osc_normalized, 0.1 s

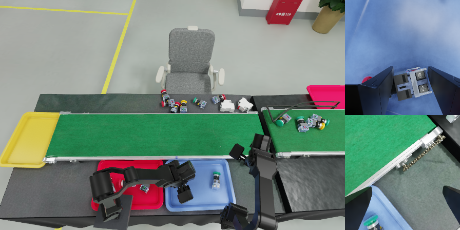R 236 -338 178, 37 -25 -90, -54 -84 1, 85. L 151 -54 44, 15 -37 -92, -90 -43 2, 38. Camera -86 5 1001, 54 2 -84, 8 -100 2

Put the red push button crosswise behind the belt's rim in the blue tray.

[0.000, 0.000, 0.000, 0.000, 0.000, 0.000, -0.98, -0.001, 0.004, -0.004, 0.004, 0.004, 0.000, -0.41]
